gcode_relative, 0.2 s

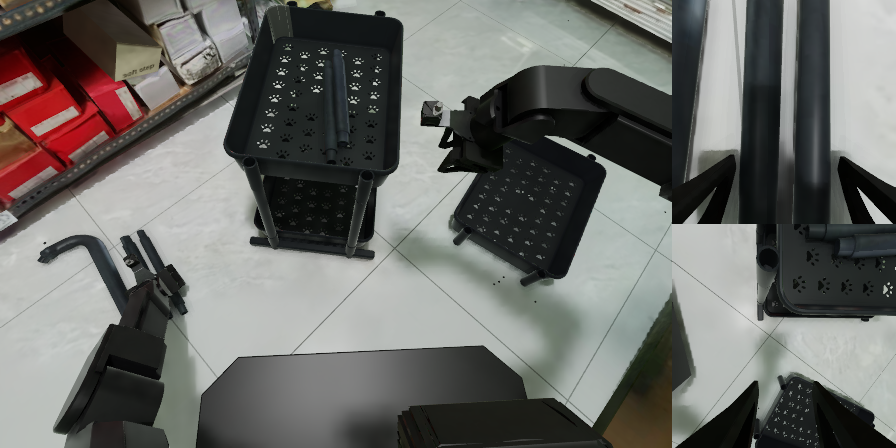R 467 -137 498, 23 28 -93, 97 -17 19, 42. L 412 518 22, 44 30 -85, 57 -82 1, 80. Camera 131 85 951, 43 -6 -90, -6 -100 4

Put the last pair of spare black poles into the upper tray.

T2 G91 G1 X0.3 Y0.4 Z0.1 A0.0 B0.0 C0.0 S80.3
